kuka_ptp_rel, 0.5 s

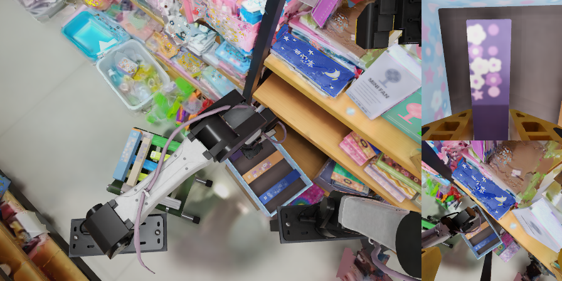R joints -13 77 97 -84 -5 -11, 273 -279 308, 45 -2 -89, -2 -100 1, 94. L joints -52 175 100 -4 1 5, 271 -120 -315, 10 -14 -98, -84 -54 -1, 26. Camera -2 27 704, 28 -2 -96, -6 -100 0

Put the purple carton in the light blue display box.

L: PTP_REL {A1 0.00, A2 0.81, A3 0.96, A4 -0.11, A5 0.00, A6 0.00}
L: GRIP(21.2)
